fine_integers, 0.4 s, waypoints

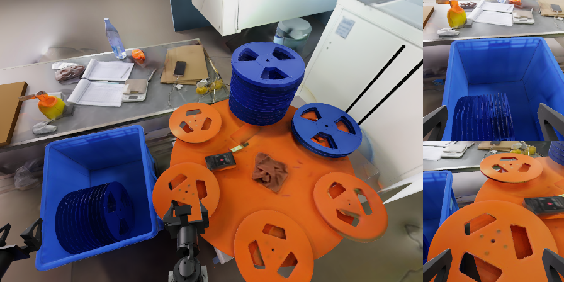R 442 -244 165, 93 0 -37, -1 -100 -1, 89. L 449 250 184, 94 1 -35, 2 -100 0, 89. Base. Camera 252 -293 812, 56 -10 -83, -15 -99 1
44161,-24418,16514,-26040,160,-17557,8926,44938,25009,18374,-25753,-238,-17910,8937,0,0,0

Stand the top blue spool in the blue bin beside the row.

44163,-24396,16532,-26035,157,-17559,8926,44938,25008,18374,-25753,-238,-17910,8937,1889,479,180
